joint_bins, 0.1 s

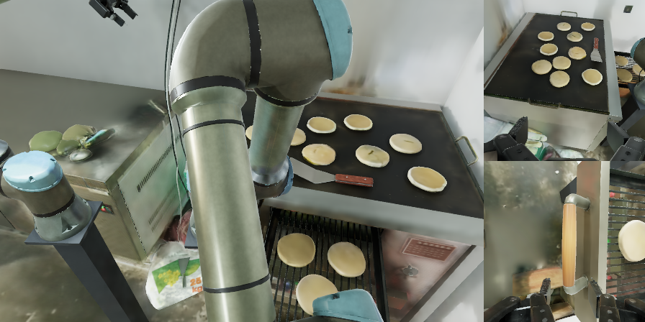R joints -77 -70 109 -112 -82 -64, -413 -507 185, 33 -7 -94, 92 -22 34, 46. L joints 78 -92 87 -93 -133 -100, 482 76 593, -6 -69 -72, -100 8 0, 87. Camera -530 -344 849, 76 5 -65, 4 -100 -2

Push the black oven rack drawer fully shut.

129 134 136 114 128 129 133 128 128 128 128 128 128 255
